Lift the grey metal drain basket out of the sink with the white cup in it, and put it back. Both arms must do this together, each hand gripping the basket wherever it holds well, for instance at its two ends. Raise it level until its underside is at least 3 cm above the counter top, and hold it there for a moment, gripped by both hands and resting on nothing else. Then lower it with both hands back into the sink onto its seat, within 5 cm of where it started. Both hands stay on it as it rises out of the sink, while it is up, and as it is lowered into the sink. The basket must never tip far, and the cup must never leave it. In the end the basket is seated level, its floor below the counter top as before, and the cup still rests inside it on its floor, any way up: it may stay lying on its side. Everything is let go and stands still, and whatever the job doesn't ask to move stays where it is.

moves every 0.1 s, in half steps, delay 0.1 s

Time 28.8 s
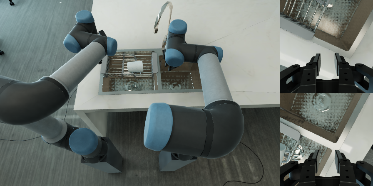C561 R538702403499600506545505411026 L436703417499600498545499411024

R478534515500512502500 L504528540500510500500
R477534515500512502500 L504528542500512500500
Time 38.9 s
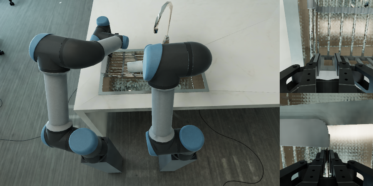C561 R513758428500599513498513401007 L442747468500600500502500400025

hold
R503502493
R502502491498498500493
R503500487
R505500485
R505500485
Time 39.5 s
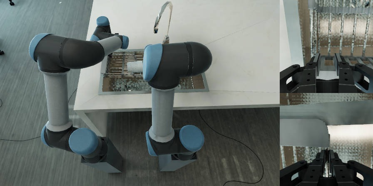C561 R513758428500599513499513401007 L442747468500600500502500400025

R505500485498496500493
R505500487
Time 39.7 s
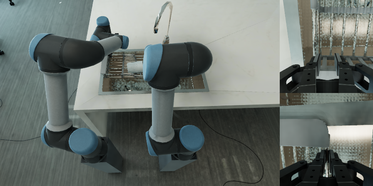C561 R513758427500599512499512401007 L442747468500600500502500400025

R506500489
R506500489
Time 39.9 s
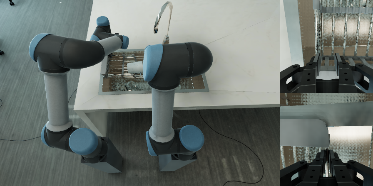C561 R514758426500599512500512401007 L442747468500600500502500400025

R506498489
R506498489
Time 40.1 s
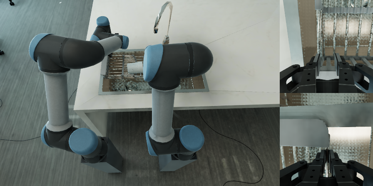C561 R514758426500599512500512401007 L442747468500600500502500400025

R506498489
R504498489500498500493
